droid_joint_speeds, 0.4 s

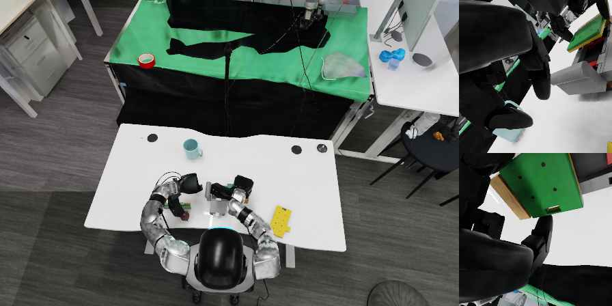R joints -46 -8 54 27 -38 68 9, 357 -45 77, -1 10 -99, 100 -4 -1, 75, tips -14 40 132, -14 128 131, -48 45 63. L joints -49 48 -56 39 80 -37 42, 358 168 103, 51 12 -85, -4 99 11, 27, tips 5 -72 131, 6 -103 130, -40 -46 63. Camera -133 -16 1255, 51 1 -86, 5 -100 2

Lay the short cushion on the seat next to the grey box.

[0.07, -0.03, -0.06, -0.01, 0.02, -0.08, -0.08, 0.69, 0.000, 0.000, 0.000, 0.000, 0.000, 0.000, 0.000, 0.000, 0.000, 0.00, 0.00, 0.00, 0.00, 0.00, 0.00, 0.00, 0.76, 0.000, 0.000, 0.000, 0.000, 0.000, 0.000, 0.000, 0.000, 0.000]
